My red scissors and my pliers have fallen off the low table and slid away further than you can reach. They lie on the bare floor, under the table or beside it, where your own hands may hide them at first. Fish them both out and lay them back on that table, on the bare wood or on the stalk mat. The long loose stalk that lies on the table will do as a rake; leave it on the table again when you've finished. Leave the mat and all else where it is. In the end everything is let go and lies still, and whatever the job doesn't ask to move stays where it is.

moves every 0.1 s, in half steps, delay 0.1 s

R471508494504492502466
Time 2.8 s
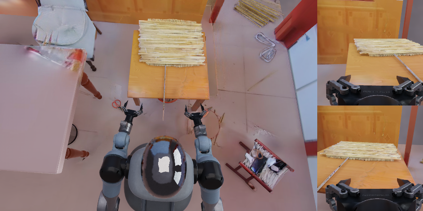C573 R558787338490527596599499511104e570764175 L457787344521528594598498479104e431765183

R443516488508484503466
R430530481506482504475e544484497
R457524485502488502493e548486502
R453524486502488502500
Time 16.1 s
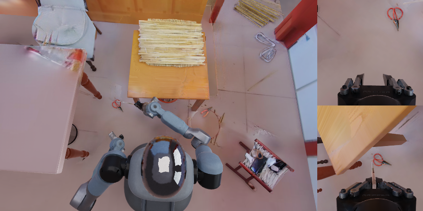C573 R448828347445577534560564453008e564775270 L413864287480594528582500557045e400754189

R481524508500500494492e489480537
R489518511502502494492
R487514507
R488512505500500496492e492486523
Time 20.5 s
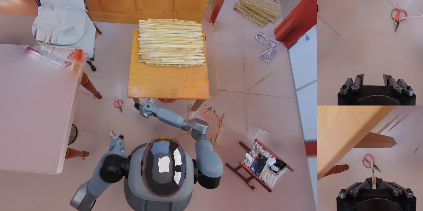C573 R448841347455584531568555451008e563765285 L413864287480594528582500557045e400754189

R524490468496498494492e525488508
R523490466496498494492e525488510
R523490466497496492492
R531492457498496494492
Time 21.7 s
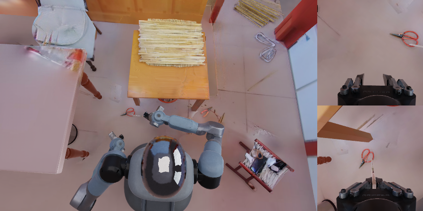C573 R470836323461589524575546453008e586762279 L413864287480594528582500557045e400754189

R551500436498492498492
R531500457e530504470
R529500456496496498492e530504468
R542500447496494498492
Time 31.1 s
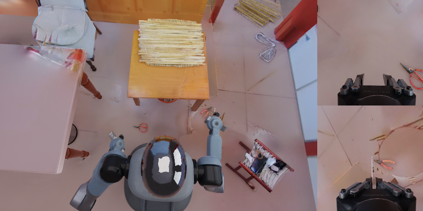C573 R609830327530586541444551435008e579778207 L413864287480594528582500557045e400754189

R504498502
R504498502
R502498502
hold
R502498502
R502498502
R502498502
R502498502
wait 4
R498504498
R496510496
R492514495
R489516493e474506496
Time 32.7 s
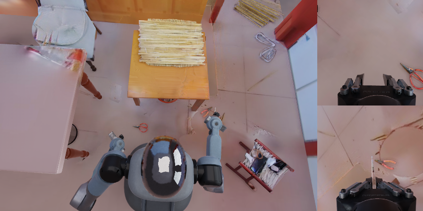C573 R609830328531585542444552436008e579778207 L413864287480594528582500557045e400754189

R489514493498498502492e472506496
R491514493
R494514494
R490516495
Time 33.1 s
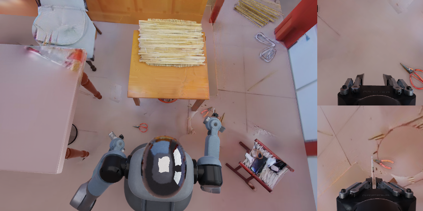C573 R607833327530586542444551435008e574779206 L413864287480594528582500557045e400754189

R492512495
R496512496
R496514498
R496516498
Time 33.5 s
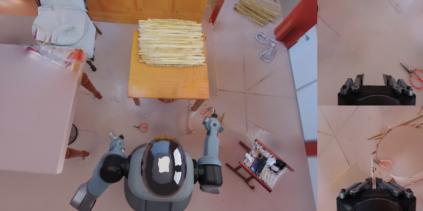C573 R606835326530586542444551435008e573780206 L413864287480594528582500557045e400754189

R496516498
R496516496
R496516496
R496516498
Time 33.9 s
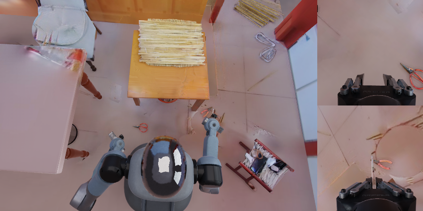C573 R606838326530586542444551435008e572780205 L413864287480594528582500557045e400754189

R496516498
R496516498
R496518496
R500500500500500500493
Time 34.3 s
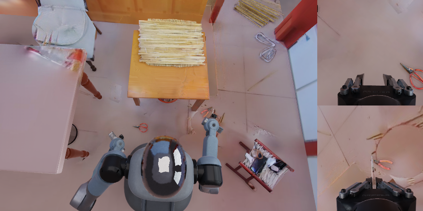C573 R607839327531585543444552436008e572780205 L413864287480594528582500557045e400754189

R500500500
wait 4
R492498503500498500493
R484496505498496502493
R479494510498494502493
R475492512498494502493
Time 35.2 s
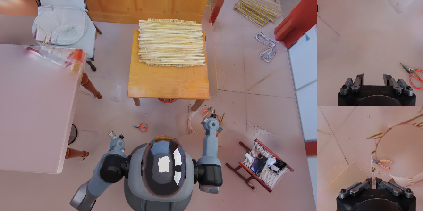C573 R606839328530586542444552435008e572780206 L413864287480594528582500557045e400754189

R467494511500494502493
R461496509500494502493
R461498509
R459498511502494502493
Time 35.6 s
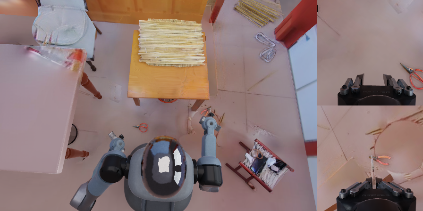C573 R600839329528586542446551433008e572780207 L413864287480594528582500557045e400754189

R455498512502494502493
R457498509500494500493
R460498499500494502493
R465498491500494502493
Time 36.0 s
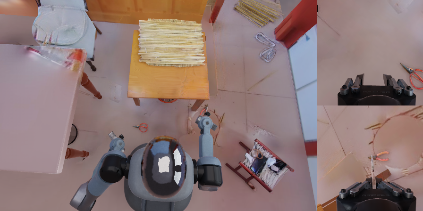C573 R593839331527586544449551431008e570781208 L413864287480594528582500557045e400754189

R471498482500494502493
R470500478500494502493
R477500468500494502493
R483500457500492502493
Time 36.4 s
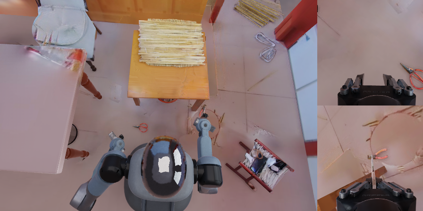C573 R588838327524586545451551429008e569780203 L413864287480594528582500557045e400754189

R490500453500492502493
R494498450498494502493e520474450
R496498444498494502493e522470444
R495498438498492502493
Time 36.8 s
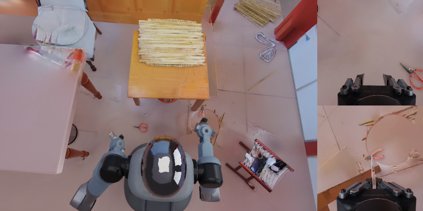C573 R586838318521586546453550427008e571775193 L413864287480594528582500557045e400754189

R495498432498490502493
R495496432498492502493
R493496432496492502493
R491496435498492502493e523448440
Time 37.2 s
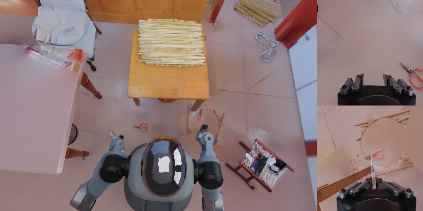C573 R585838305517587546457549424008e572767180 L413864287480594528582500557045e400754189

R485496433498494504493e523442440
R481496431496494504493
R477496434496494504493
R477496432496496504493
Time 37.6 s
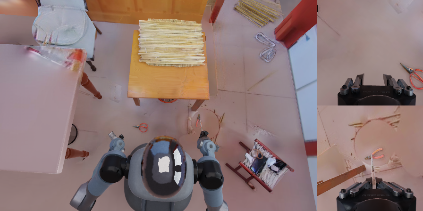C573 R583837293513588546459547422008e575756169 L413864287480594528582500557045e400754189

R475496432498496506493e508434449
R475496434498496506493e514430453
R485498457
R485498463496496502493
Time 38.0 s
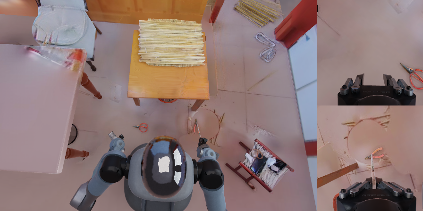C573 R579836281509588546460545420008e575745159 L413864287480594528582500557045e400754189

R483498459
R483500459498496504493
R486500475e519468488
R488500477e523472492
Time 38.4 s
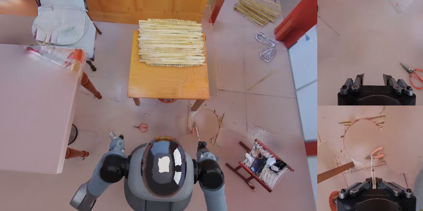C573 R577835274507589545461544419008e575738155 L413864287480594528582500557045e400754189

R488500475
R488500477
R488500481498498502493
R488500481
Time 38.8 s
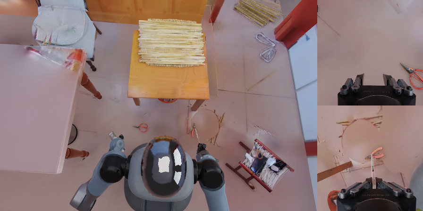C573 R576835271507589545461544419008e577733153 L413864287480594528582500557045e400754189

R488500481
R489500483498498504493e514480495
R491500485e518482499
R493500491
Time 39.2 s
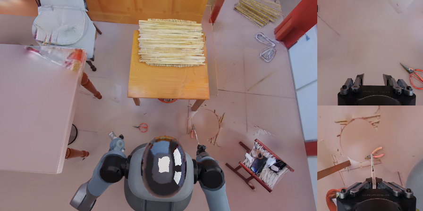C573 R575835268505589545461543419008e578730152 L413864287480594528582500557045e400754189

R494502494
R494502494
R494502494
R494502494
R494502496
R494502496
R496502496
R496502496
R496502496
R496502496
R496502496
R496502496
R496500496
R496500496
hold
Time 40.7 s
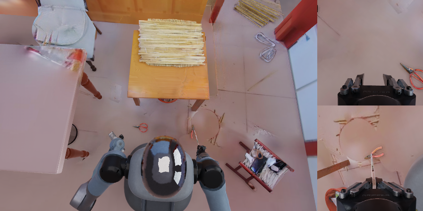C573 R574835267505589545462543418008e579729152 L413864287480594528582500557045e400754189

hold
hold
R502482506
R507464511
R509440513506492496493
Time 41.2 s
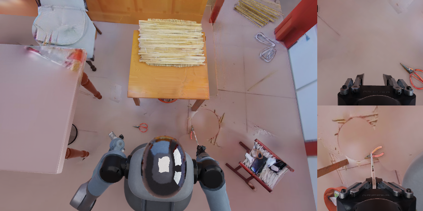C573 R573833267503590543461541417008e579727151 L413864287480594528582500557045e400754189

R509424513513484493493
R502440506519476490493
R500462498521470488493
R495474488519470490493
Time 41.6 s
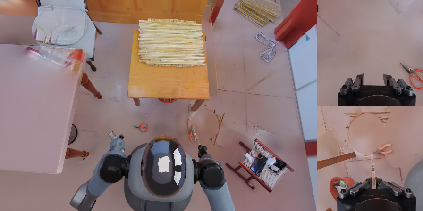C573 R572822267500586551475550417008e582715149 L413864287480594528582500557045e400754189

R499478488519470490493
R499478488521470490493
R499478490521470488493
R497480490519470490493
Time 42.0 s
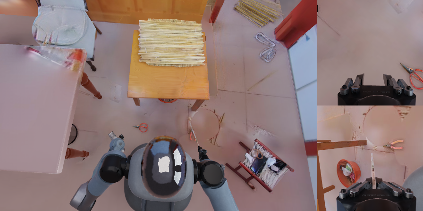C573 R570818264491578562497562422008e584701148 L413864287480594528582500557045e400754189

R495478492521470492493
R497478492521470490493e506472504
R497478492521470490493e506478504
R498476498523470492493
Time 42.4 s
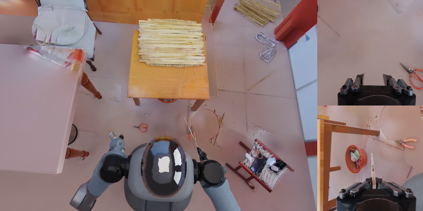C573 R567813262480569570517573433008e587694149 L413864287480594528582500557045e400754189

R496478496523470492493
R494478498523472492493
R492478499524472494493
R492476503526470494493
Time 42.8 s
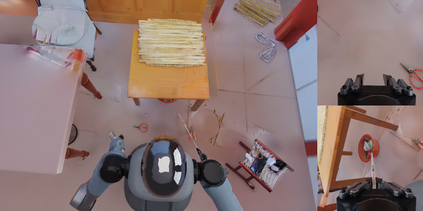C573 R565809261467558575533581452008e591692151 L413864287480594528582500557045e400754189

R494476504525470492493e515514507
R495476510525472492493e515520507
R491476513528472494493
R491476515528472494493
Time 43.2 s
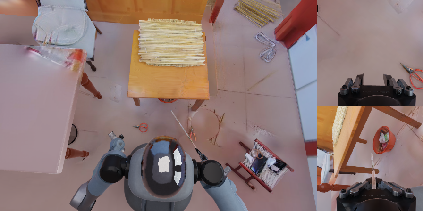C573 R562805260453547575544586474008e596694153 L413864287480594528582500557045e400754189

R491476517528472496493
R490476523530474496493
R490478525530474494493
R484478529530474494493
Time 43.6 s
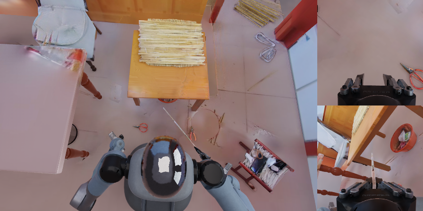C573 R559801263440534572550587500008e602700157 L413864287480594528582500557045e400754189

R485476535532474493493
R483478543534476493493
R484480551534478493493
R483482560533480491493
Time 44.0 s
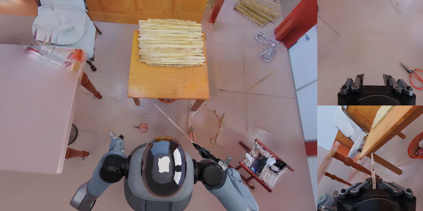C573 R556798269430524568552582523008e608708162 L413864287480594528582500557045e400754189

R483484568535480491493
R484486572533484489493e511576537
R486490575531488488493e505574536
R489490559525492492493
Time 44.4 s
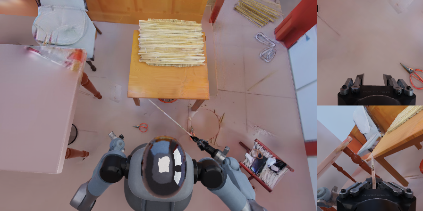C573 R553796281423515562552571547008e612721169 L413864287480594528582500557045e400754189

R489494559523494492493
R487496565525494488493
R487494569525494488493
R489496569523496488493
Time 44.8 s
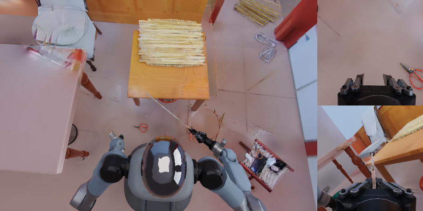C573 R550796296421510561555556561008e613734177 L413864287480594528582500557045e400754189

R490500573523498488493
R488498575525498488493
R492496547515500491493
R494496547513500491493
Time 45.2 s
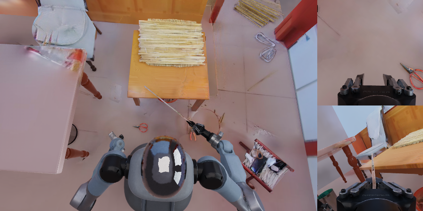C573 R548797309422509562559542569008e612745185 L413864287480594528582500557045e400754189

R487500561519500488493
R488498577523502486493
R492498549515500491493
R494498549515500491493
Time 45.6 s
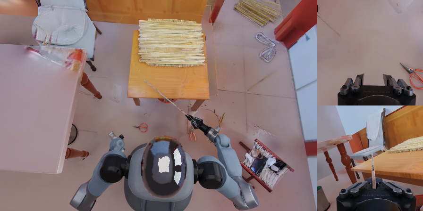C573 R546799321423508564563530572008e610752192 L413864287480594528582500557045e400754189

R491504563517502485493
R490502575519502484493
R492496551515500491493
R492502549513502491493e478532530
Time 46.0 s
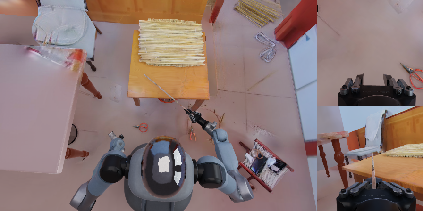C573 R545800333425509566566516573008e608759200 L413864287480594528582500557045e400754189

R489508561515504485493
R487504569517504487493
R492500549513502491493
R488514529506500496493
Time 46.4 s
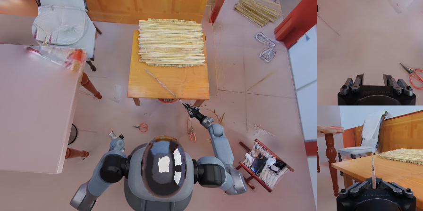C573 R543803344428509569570504572008e604765207 L413864287480594528582500557045e400754189

R486522521
R485522519
R487516517
R489510513504498498493
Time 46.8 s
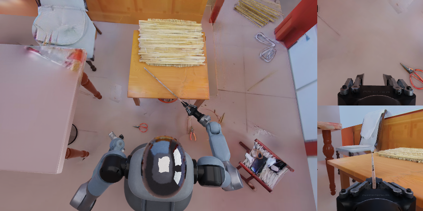C573 R541807348429510570570502571008e601768211 L413864287480594528582500557045e400754189

R491508511
R495502508
R496502504
R498506502
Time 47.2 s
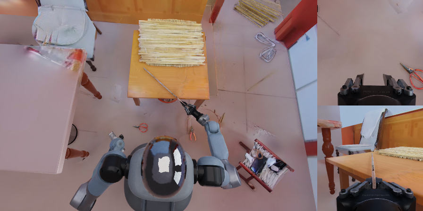C573 R539810350429510569570501571008e600770213 L413864287480594528582500557045e400754189

R498510502
R496508502
R496504500
hold
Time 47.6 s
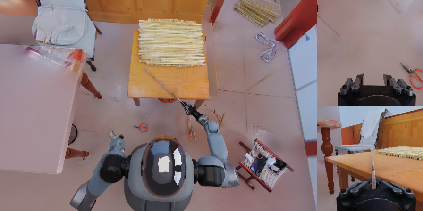C573 R539812350429509570570501571008e599771214 L413864287480594528582500557045e400754189

hold
hold
R498498498502498500529
R498498500502498500529
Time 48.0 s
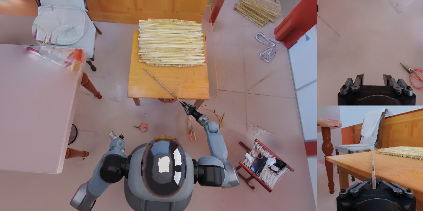C573 R539813350429509570570501571007e599771214 L413864287480594528582500557045e400754189

R500496502502500500523
R500494502502500500507
R500494502
R500492502
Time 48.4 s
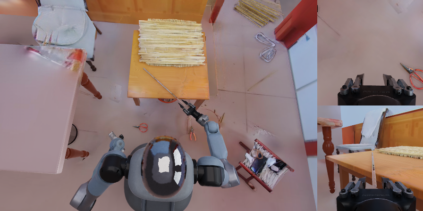C573 R539813350428509569570501572035e599771214 L413864287480594528582500557045e400754189

R500494502
R500494502
R500494502
R500494502
R521494482500500500508
R541496461500500500508
R554500448500500498506
R532498467
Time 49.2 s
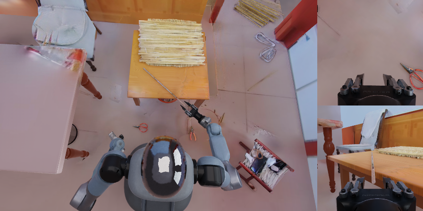C573 R545813345429509569570501572042e601769210 L413864287480594528582500557045e400754189

R528514472498500498529
R533528465498500498528
R545544458494502496519
R538546467481508493505
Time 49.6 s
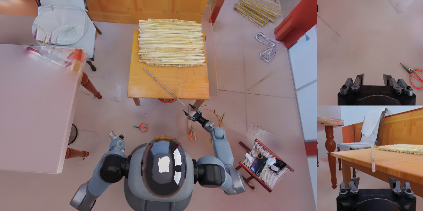C573 R551817338429511569570501571069e604765205 L413864287480594528582500557045e400754189

R528544476471512488500
R516534479471512486500
R514532479473510488500
R514534477473510488500 L519516515498490494500
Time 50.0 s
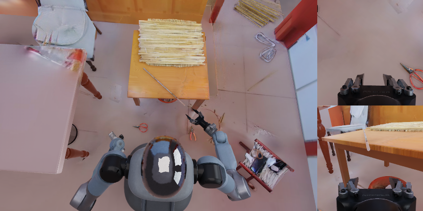C573 R558827332437531571577509564071e607760199 L413864287480594528582500557045e401755190

R517534481475512488500 L538534529493478487500
R507518487483508493500 L537528531495480488500
R509522485483508493500 L533528534495480490500
R517534483477514490500 L543538533493476489500
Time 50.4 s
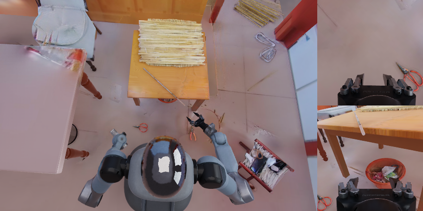C573 R561835329446547569582514555071e608757196 L419869291484596521574497568045e407763194

R511526485483510491500 L537528531495482490500
R507524485485508493500 L534530529495480490500
R517542481479514490500 L541538533493474489500
R509532483483510493500 L535528531495480490500
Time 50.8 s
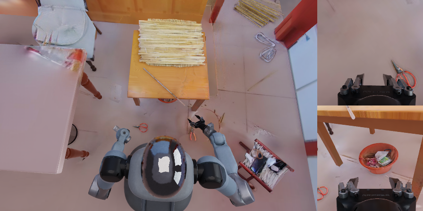C573 R565841326454559566587515547071e608756195 L426875296488598516564496577045e416771201

R505532482483510493500 L531528532495480490500e524526546
R516548479479514490500 L537538533493474487500e527528556
R507534483485510493500 L532528530495482490500
R511536483485510493500 L532528526493482491500
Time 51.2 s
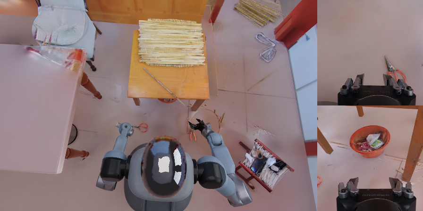C573 R568851321465572560592515536071e606758194 L434882302494599510549494587045e423778211

R516552477481514489500 L538534529491478489500
R512548479483512491500 L535530531495480490500e510514551
R514548479485510493500 L530532528495480490500e500510550
R520556476483512491500e495512516 L530538526493480491500
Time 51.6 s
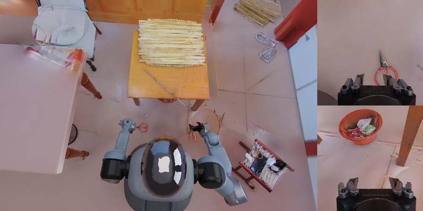C573 R572861316476581553596512525071e602761194 L442889308502600505534495594045e429782221

R520562472481512489500e498514520 L541540531493480491500
R518562473481508489500 L542546527493482491500
R518564474483510491500 L540554525495484492500e509506559
R518566473483510491500 L538558523495484492500e503502562
